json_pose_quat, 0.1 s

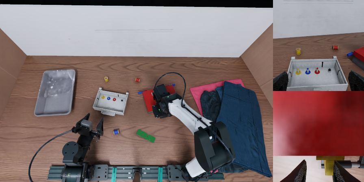R 312 -127 59, 13 4 -99, 27 -96 0, 28. L 239 206 196, 96 -26 -10, -26 -97 4, 70. Camera 41 18 876, 45 -1 -89, 0 -100 1
{"right": {"position": [0.312, -0.127, 0.059], "rotation": [0.010, -0.988, -0.136, -0.070], "gripper": 0.028}, "left": {"position": [0.239, 0.206, 0.196], "rotation": [0.101, 0.738, -0.082, 0.662], "gripper": 0.070}}

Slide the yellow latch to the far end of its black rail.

{"right": {"position": [0.315, -0.131, 0.077], "rotation": [0.012, -0.986, -0.136, -0.093]}, "left": {"position": [0.265, 0.178, 0.181], "rotation": [0.098, 0.769, -0.160, 0.611], "gripper": 0.037}}
